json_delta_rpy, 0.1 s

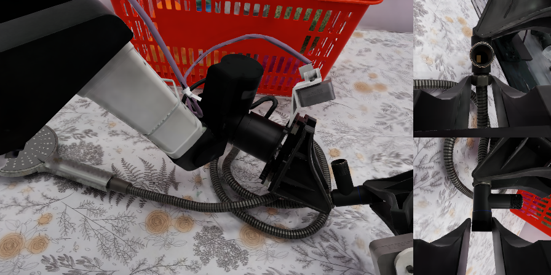R 191 -187 110, 40 62 -68, 59 39 70, 26. L 204 -135 78, -41 -91 -8, -78 31 55, 27. Camera -7 18 455, 62 4 -78, 9 -100 2

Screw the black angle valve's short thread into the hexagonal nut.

{"right": {"position": {"x": 0.6, "y": 0.0, "z": 0.6}, "rotation": {"roll": -0.1, "pitch": 3.9, "yaw": -2.2}, "grip": 0.00}, "left": {"position": {"x": -0.1, "y": 0.0, "z": 0.0}, "rotation": {"roll": 0.2, "pitch": -2.0, "yaw": 1.4}, "grip": 0.00}}
